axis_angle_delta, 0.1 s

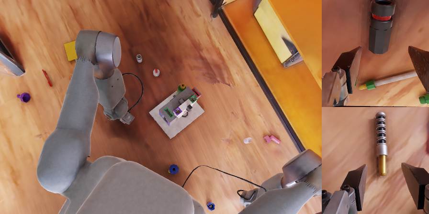R 195 -547 73, 7 -54 -84, -99 -15 1, 41. L 250 342 74, 3 25 -97, -99 14 0, 53. Camera 122 3 1427, 19 10 -98, 46 -89 0

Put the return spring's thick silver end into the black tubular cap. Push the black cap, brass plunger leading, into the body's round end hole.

right position: 0.2 -1.4 -2.1; rotation: -0.98 0.01 -0.21 0.6; gripper: 4.0
left position: 0.4 0.7 -2.0; rotation: 0.00 0.00 -1.00 3.1; gripper: 5.3
